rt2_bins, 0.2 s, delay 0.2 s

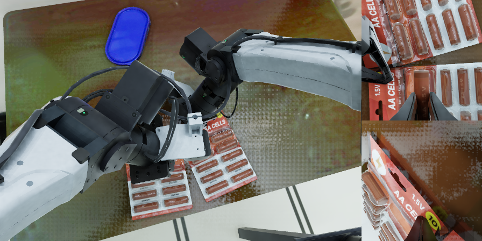R 280 9 13, -39 60 -70, 36 -60 -71, 0. L 226 29 74, 1 -45 -90, -100 -1 -1, 13. Camera 118 51 547, 34 -11 -93, -15 -99 6

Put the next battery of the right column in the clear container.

0 128 128 128 128 128 128 255 137 150 130 135 128 120 235
